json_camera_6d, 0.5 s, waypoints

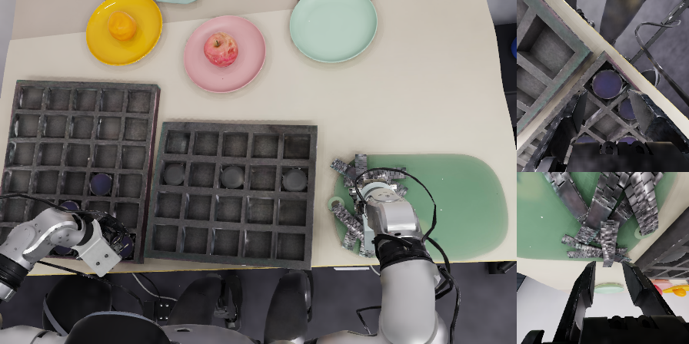R 207 32 790, 11 -16 98, -99 9 13, 37. L -292 145 859, 27 35 90, -74 67 -4, 58. Camera 867, -16 -22 -96
{"right": {"position": [0.207, 0.032, 0.790], "rotation": [0.113, 0.983, 0.145, -0.987, 0.095, 0.128], "gripper": 0.037}, "left": {"position": [-0.292, 0.145, 0.859], "rotation": [0.619, 0.653, -0.436, -0.739, 0.672, -0.043], "gripper": 0.058}}

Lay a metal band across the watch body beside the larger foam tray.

{"right": {"position": [0.204, 0.020, 0.807], "rotation": [0.149, 0.980, 0.133, -0.981, 0.130, 0.147], "gripper": 0.037}, "left": {"position": [-0.292, 0.145, 0.859], "rotation": [0.620, 0.652, -0.436, -0.738, 0.673, -0.044], "gripper": 0.058}}
